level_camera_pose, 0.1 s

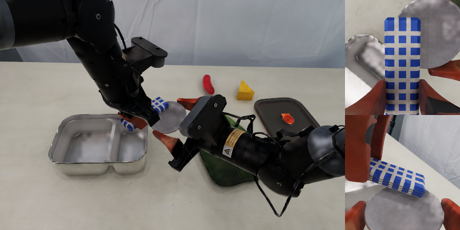R 5 337 328, -74 21 64, 57 -31 76, 78. L -64 319 316, 19 97 18, 68 0 -73, 33. Camera 485, 1 70 71, 100 -2 0
R501584332426521564557469576078 L484580329519597518568500427033

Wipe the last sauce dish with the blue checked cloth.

R501584332426520564557469576065 L487578333519596518569500427020
